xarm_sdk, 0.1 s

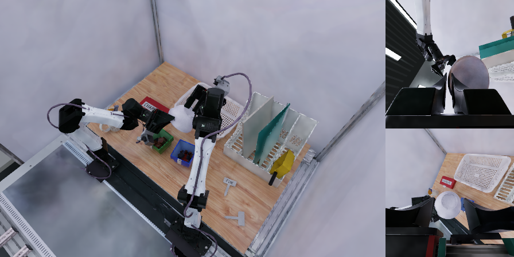R 339 -68 448, 60 67 -43, 44 -73 -53, 77. L 247 -4 380, 0 -97 26, 50 -22 -84, 6. Camera -169 -454 1235, 43 35 -84, 63 -78 0
right.set_servo_cartesian([339.2, -68.3, 447.6, -129.1, -47.3, -10.9])
right.set_gripper_position(787)
left.set_servo_cartesian([247.2, -4.3, 380.2, -73.1, 28.8, -171.6])
left.set_gripper_position(66)

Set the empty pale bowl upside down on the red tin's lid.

right.set_servo_cartesian([332.1, -63.6, 437.9, -129.2, -45.8, -11.0])
right.set_gripper_position(791)
left.set_gripper_position(0)
